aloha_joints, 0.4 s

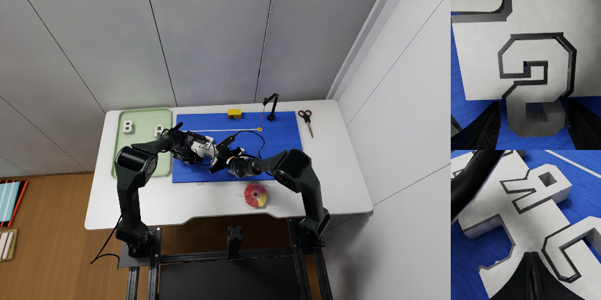R joints 47 119 -52 30 -18 -21, 341 17 52, 59 44 -68, 60 -80 -1, 0. L joints -24 116 -67 1 39 1, 340 151 32, 8 -3 -100, -44 -90 0, 51. Camera -169 14 1057, 47 -3 -88, -6 -100 0
[-0.416, 2.031, -1.168, 0.015, 0.689, 0.010, 0.52, 0.819, 2.079, -0.916, 0.525, -0.322, -0.368, 0.00]

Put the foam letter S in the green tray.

[-0.417, 2.031, -1.168, 0.015, 0.686, 0.008, 0.32, 0.815, 2.111, -0.895, 0.526, -0.290, -0.365, 0.00]
